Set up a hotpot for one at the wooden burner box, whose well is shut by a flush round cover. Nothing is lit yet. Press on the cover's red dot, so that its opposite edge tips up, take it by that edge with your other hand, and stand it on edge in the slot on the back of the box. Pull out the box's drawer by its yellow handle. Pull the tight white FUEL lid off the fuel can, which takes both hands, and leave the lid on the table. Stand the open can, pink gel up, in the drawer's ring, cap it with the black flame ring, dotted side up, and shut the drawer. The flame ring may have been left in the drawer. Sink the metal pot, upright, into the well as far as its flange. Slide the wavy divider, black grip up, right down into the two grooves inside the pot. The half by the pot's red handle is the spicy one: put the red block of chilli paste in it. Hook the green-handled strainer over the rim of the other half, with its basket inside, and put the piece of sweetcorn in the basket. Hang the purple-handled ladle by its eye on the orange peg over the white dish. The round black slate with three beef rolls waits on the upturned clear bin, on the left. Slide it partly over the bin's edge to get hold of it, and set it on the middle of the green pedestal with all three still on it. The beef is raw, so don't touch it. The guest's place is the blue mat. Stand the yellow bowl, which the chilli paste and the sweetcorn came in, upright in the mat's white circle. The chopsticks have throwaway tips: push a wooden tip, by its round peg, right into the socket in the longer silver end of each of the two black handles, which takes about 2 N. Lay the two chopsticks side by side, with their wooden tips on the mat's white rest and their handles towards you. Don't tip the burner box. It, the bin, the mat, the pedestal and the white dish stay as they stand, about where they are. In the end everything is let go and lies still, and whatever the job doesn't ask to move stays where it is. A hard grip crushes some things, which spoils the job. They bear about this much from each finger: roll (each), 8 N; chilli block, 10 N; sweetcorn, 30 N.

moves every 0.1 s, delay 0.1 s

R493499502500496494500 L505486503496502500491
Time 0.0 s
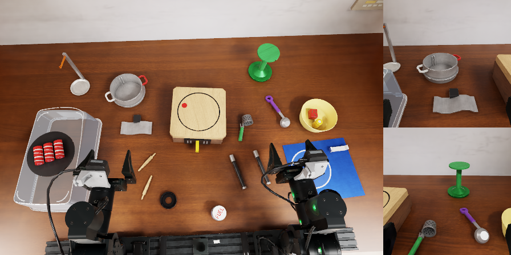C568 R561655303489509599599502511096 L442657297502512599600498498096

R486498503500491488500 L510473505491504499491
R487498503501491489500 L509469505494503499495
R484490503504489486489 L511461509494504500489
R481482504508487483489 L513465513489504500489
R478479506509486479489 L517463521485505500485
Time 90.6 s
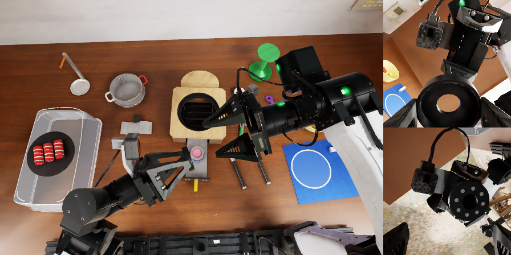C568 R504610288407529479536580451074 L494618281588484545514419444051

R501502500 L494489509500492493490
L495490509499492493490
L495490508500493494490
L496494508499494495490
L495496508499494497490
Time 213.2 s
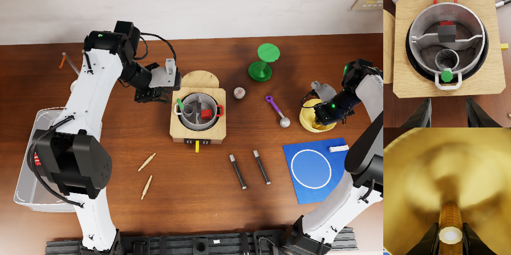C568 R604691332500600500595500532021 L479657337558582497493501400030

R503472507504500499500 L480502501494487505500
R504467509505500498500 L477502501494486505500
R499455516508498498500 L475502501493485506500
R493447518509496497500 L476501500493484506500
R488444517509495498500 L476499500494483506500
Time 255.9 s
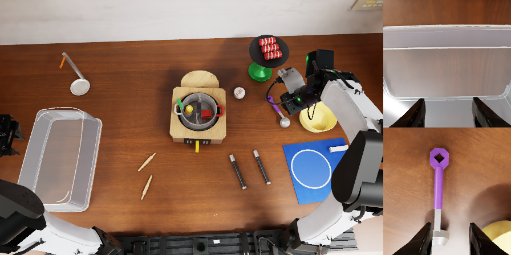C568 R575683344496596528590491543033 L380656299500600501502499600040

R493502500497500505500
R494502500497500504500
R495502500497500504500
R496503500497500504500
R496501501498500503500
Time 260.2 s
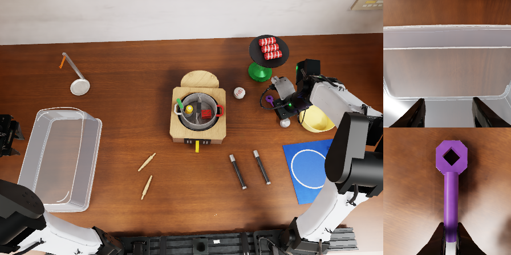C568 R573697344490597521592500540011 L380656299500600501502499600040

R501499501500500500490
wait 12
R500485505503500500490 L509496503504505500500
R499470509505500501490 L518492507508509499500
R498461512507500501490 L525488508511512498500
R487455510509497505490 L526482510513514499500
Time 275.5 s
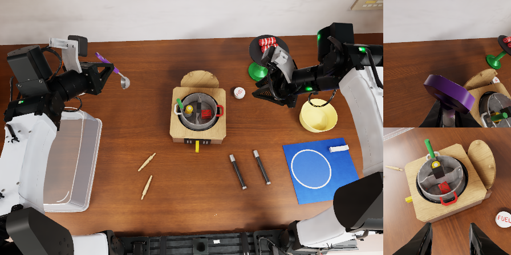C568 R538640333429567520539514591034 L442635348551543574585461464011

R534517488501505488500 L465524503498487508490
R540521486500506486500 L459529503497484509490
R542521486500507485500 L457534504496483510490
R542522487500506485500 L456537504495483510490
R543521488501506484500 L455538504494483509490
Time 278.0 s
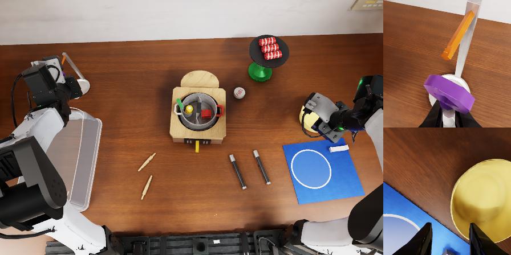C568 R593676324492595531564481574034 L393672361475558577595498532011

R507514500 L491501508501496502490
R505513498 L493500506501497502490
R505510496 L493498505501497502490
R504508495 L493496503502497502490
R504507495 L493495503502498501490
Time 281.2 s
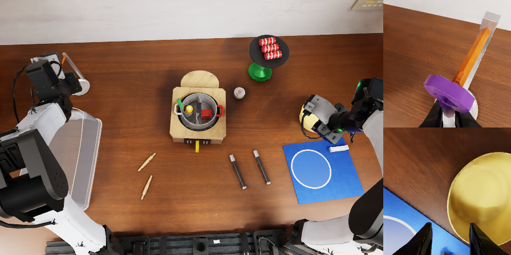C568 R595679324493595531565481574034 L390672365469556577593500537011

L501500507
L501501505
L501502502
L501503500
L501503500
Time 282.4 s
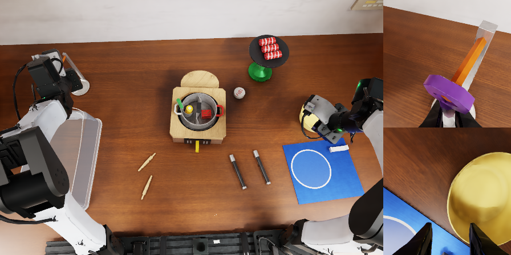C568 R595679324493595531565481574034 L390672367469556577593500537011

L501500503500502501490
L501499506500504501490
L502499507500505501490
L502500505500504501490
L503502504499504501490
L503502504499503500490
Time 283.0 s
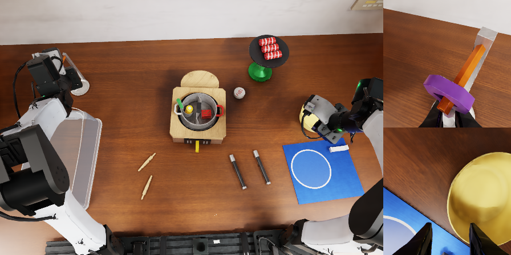C568 R595679324493595531565481574034 L390672369469556577593501536011

L503502505499503500490
L504501504500503500490
L504501503500503500490
L504501502
L504500501
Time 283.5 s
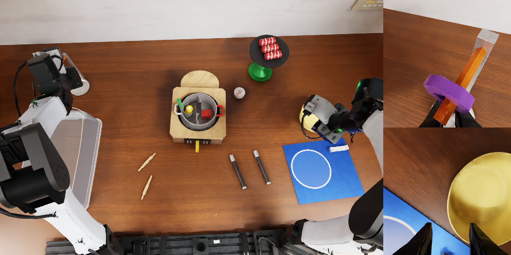C568 R595679324493595531565481574034 L390673370470557577593501536011

L504500501
L504500501
L503500501
L502500501
hold
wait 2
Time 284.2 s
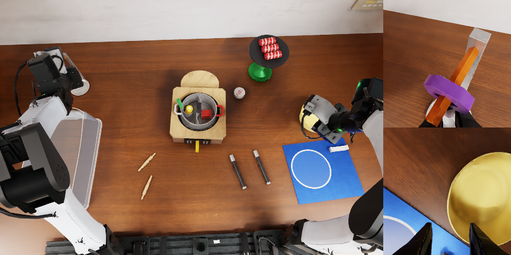C568 R595679324493595531565481574034 L391673370472557577594501534011

R496508500 L500500500500500501526
R494516499498499501500 L500500500500500500526
R493522500 L499500500500500500518
R494523504498500501500
R495519507500500500500 L502494492
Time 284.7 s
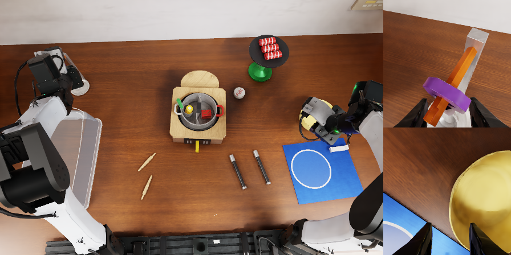C568 R595684325493595531565481574034 L391673370472557577594501533036

R495515506500500500500 L504490486
R495512505500501500500 L506487481
R496510503 L506483479
R495507501 L506481481
R495504500 L505484483
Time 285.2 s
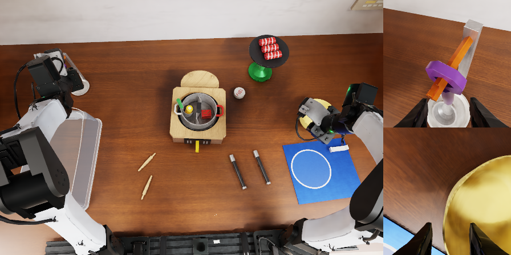C568 R595689327494594532565479573034 L392671367472557577594501533036

R495502500 L505489483
R495502500 L505491483
R495502500 L505491483
R495502500 L505490484
R496502500 L504490486
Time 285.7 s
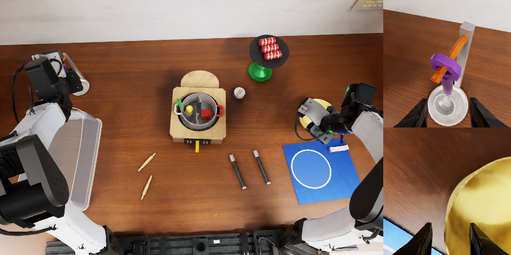C568 R594690327493595532565480573034 L394668364472557578594501533036

L503492488
L503494489
L502496490
L502496490
L502496490
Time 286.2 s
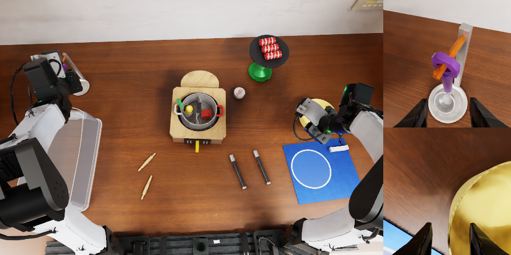C568 R594690327494595531565480573034 L394667363472556578594501533036

L502496490
L501495493
L500496496
L500499498
L500502499
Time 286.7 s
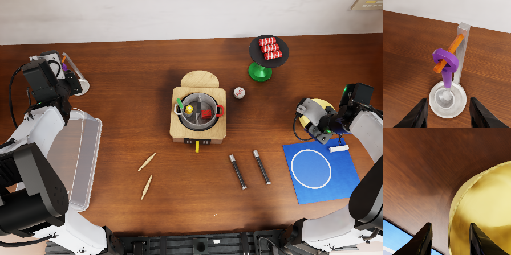C568 R594690327494595531565480573034 L395666361472556578594501533036

hold
hold
hold
R500500500501500500467
R500500500501500500467
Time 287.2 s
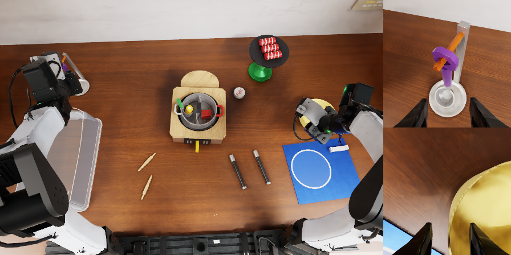C568 R594690327494595531565480573034 L395666361472556578594501533036

R500499499500500500489
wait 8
R501498501
R501498501
R501498501
R501498501
R501498501
R501498501
hold
R501498501
R501498501
R501498501
R500498501
hold
hold
hold
hold
hold
hold
hold
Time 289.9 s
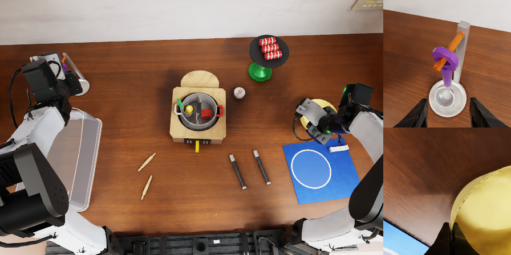C568 R594690327494595531565480573004 L395666361472557578594501533036

hold
hold
R503484501503500499497
R506468500505501499497
R504465489505500499497
R502470479505500499497
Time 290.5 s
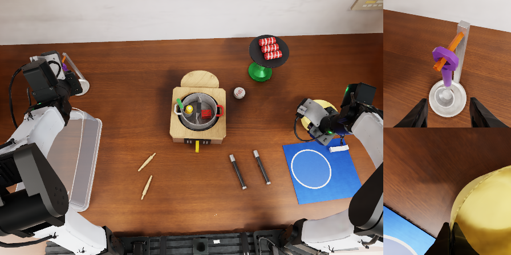C568 R593686325494595531565480573004 L395666361472557578594501533036

R498480469
R495494472
R492502468498497503497
R490505463497497503497
R488504456497498503497
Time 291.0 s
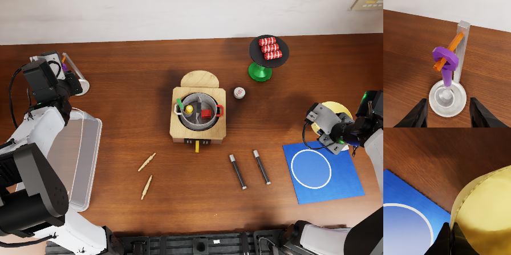C568 R594676315496593536566476571004 L395666361472557578594501533036

R491503469499498502497
R490506469499498502497
R487510464498498503497
R485511457497498503497
R488509469498497502497
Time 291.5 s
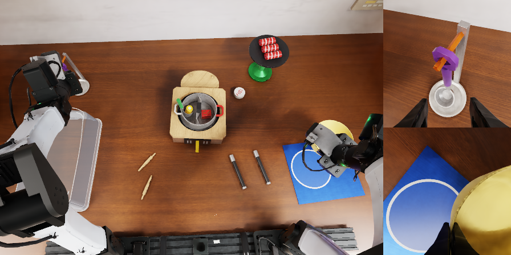C568 R590675299496594534567477571004 L395666361472557578594501533036

R489512474499497502497
R489516475498497502497
R489518473498498502497
R490516478498498502497
R492513486498498502497
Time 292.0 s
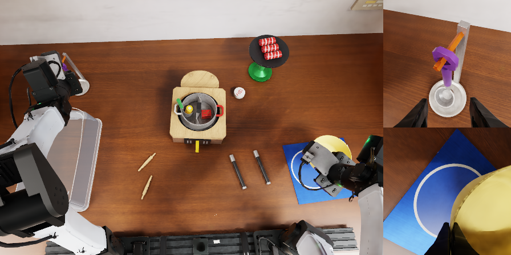C568 R587677289497594534566476571004 L395666361472557578594501533036

R493514491498498503497
R493517493497498503497
R494518493497498503497
R495517495498498503497
R495516496499498503497
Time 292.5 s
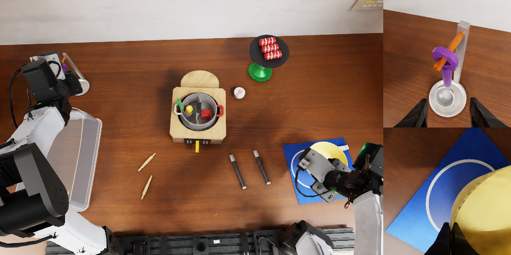C568 R586681285496594533566478572004 L395666361472557578594501533036

R495516496499498503497
R495516496499498503497
R496513497499499502497
R496510498
R496508498
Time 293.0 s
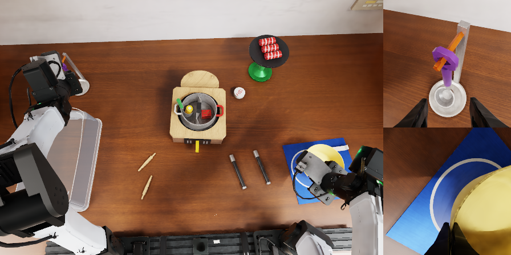C568 R585684284496595532565478573004 L395666361472557578594501533036

R497508498
R497508498
R497508499
R497506499499499503497
R497504499
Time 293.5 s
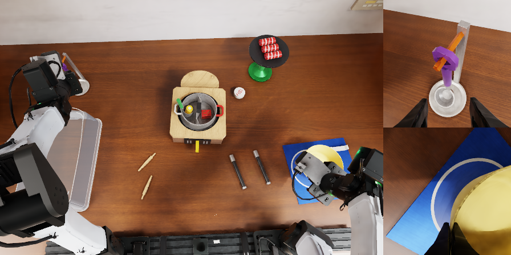C568 R585685284496595532565478573004 L395666361472557578594501533036

R498503499
hold
hold
hold
hold
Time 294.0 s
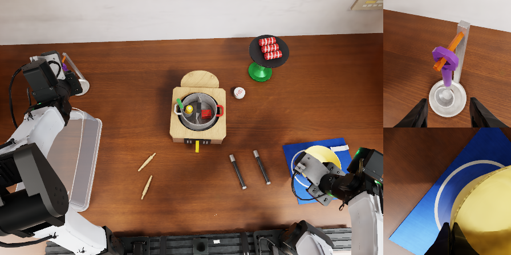C568 R584686284493595532565480573004 L395666361472557578594501533036

hold
R500503500
R500506501499500500497
R500508500498500501497
R500509500
R500508499498500501497
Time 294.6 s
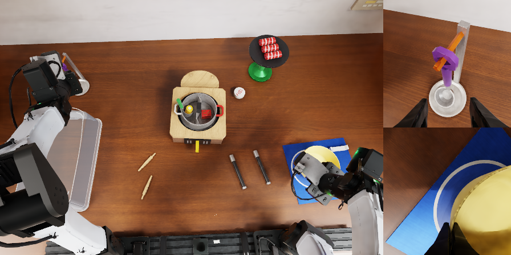C568 R584688284493595531565481574004 L395666361472557578594501533036

R499505499
R499502499
hold
hold
R500501500499500500522 L513499496498504501500
R500501500499500500522 L527499492496509502500
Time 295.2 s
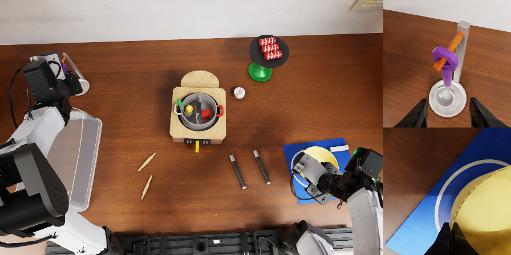C568 R584689284492595530565482574007 L395666361472557577594501533036

R500500500500500500515 L538500485494513503500
L544494482494516504500
L538487483497515505500
R503488501502500498500 L536487481497515505500
R507476502505500496500 L536493477495516504500
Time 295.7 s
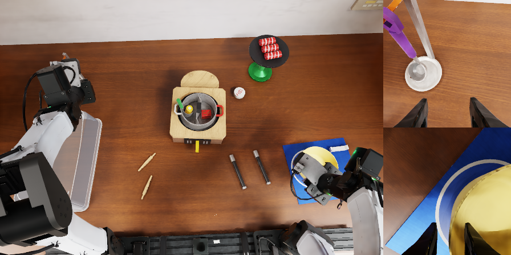C568 R584689284492595530565483574025 L408670355483565574598505518036

R510468504507500495500 L536496476494516504500
R499471505505503497500 L536496475495516504500
R483480503502505501500 L536496474495516504500
R473487500500507504500 L535497473495516504500
R473491500499511505500 L533497472495516504500
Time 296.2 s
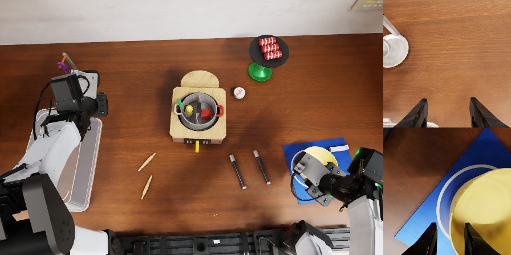C568 R581683284493594533565479573025 L422673344495574567600508499036

R474496498498513505500 L533498470495517503500
R475500496497514505500 L531498471496516503500
R476503495496515505500 L531499470496517503500
R477505495495516505500 L530501467496517503500
R479505496495516505500 L529501467496517502500
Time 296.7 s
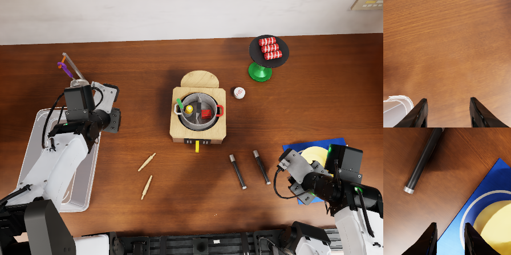C568 R568681284489593534571483569025 L434676331506581558597508479036

R481505497496516504509 L527501466495517502500
R482504499498516503509 L527502465495517502500
R482503501499516503505 L527503464495517502500
R482503502499516502500 L525504462495517501500
R482502502499516502500 L523504462495517501500
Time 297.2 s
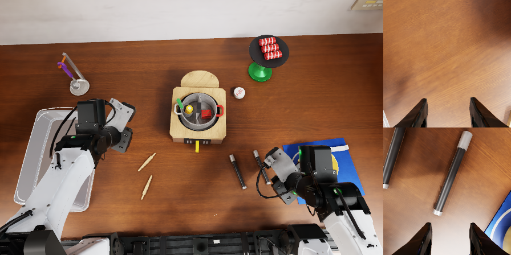C568 R558682284486594532578490562034 L445679317515588546591506459036

R482503502499517502500 L522504461495517500500
R491503501499515501500 L516501473498513500500
R486501505500516502500 L515504473497513500500
R477498508502516503500 L515507468496513501500
R478497509503515503500 L514508469496512501500
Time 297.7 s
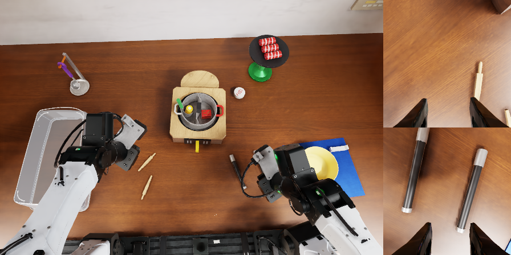C568 R548683285485593533585495553034 L451682303521592534583502444036

R481499509502516503500 L511509481498509500500
R482500510502516503500 L509510491500507500500
R481500509502514502500 L508512493500505500500
R484499509503513502500 L508512494499504499500
R489498511504512502500 L505509495499503499500
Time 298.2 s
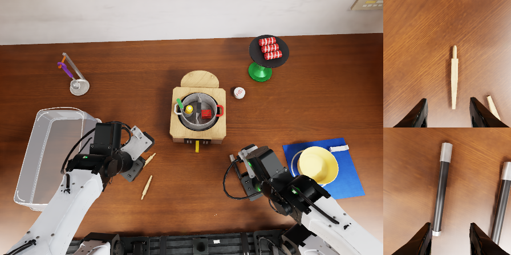C568 R539685286485593534589498545034 L455685297523593529578500437036

R493498513504510502500 L504505497
R496500513503508501500 L503502498
R497501511503506500500 L503501498
R498502510503504500500 L503501498
R498502509503504499500 L503501498
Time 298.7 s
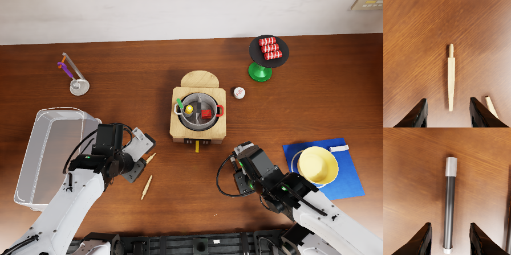C568 R534687288484592536593501537034 L455687296524593528577499437036

R499504507502503499500 L502501498
R501504504501503498500
R502502503501503498500
R503501502501503498500 L501498501
R503500502502502498500 L500498501
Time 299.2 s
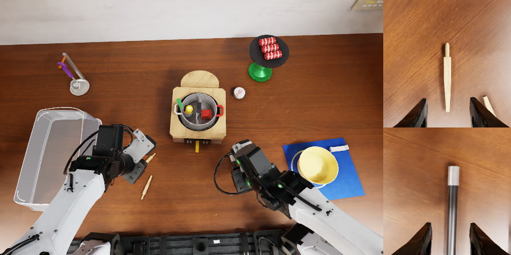C568 R533688290484591538594502535034 L456688296525593527576498435036

R503500502502502498500
R503500502502502498500 L500498501
R503500502
R502500501
hold
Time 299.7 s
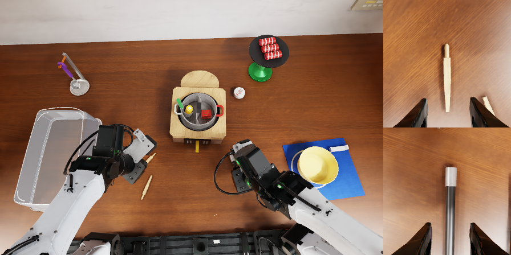C568 R533688291485591539594501534034 L456688296525593527576499435036

hold
hold
hold
hold
R502509499497500499500 L501508499498500501500
R504517499495500498500 L501516497496500502500
